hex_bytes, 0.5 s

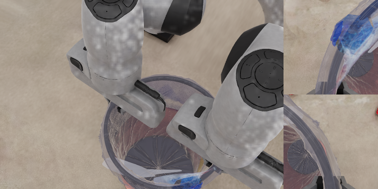R -48 557 307, -4 100 -1, -81 -2 59, 9. L 134 558 184, 0 100 0, -81 0 58, 7. Camera 891, 0 86 51, 100 0 0

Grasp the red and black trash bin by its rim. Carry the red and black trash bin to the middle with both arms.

8007FA80380F806800FFF7FD7FE7FC800800800FFF
